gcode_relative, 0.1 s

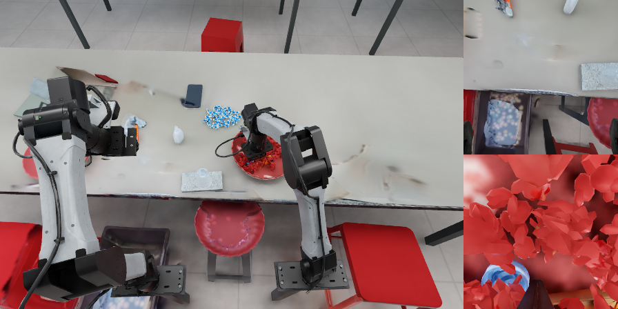R 415 -107 19, 4 0 -100, 38 -93 2, 0. L 275 288 313, 45 0 -89, 1 -100 1, 98. Camera -113 4 844, 56 -2 -83, -3 -100 0

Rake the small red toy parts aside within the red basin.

T1 G91 G1 X-5.2 Y-9.8 Z1.0
